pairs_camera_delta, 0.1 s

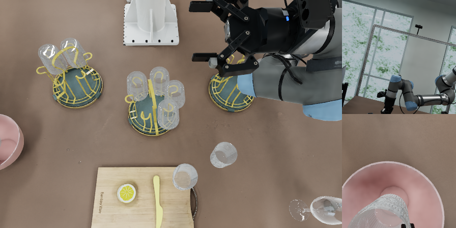R -621 53 660, -1 43 90, -89 -41 18, 8. L 32 -137 363, -100 3 -8, -4 -99 17, 88. Camera 815, 7 -41 -91

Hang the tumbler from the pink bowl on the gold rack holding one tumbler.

R: position x=+3 y=-9 z=-21 rotation rx=-0.2 ry=+0.0 rz=-0.3 grip=-7 | L: position x=+0 y=+0 z=+0 rotation rx=+0.0 ry=+0.1 rz=+0.1
